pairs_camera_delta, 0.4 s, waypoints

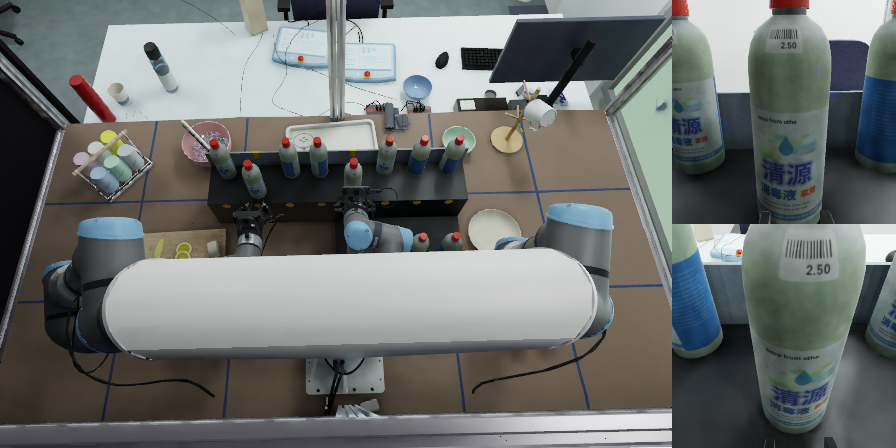R 60 -80 1421, -1 -37 93, 100 -2 0, 36. L -274 -76 1423, -2 -73 68, 100 -2 0, 37. Camera 1496, -1 -39 -92

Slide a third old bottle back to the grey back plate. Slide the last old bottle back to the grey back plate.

R: position x=+1 y=-37 z=+16 grip=+1 | L: position x=-2 y=-36 z=+15 grip=-1
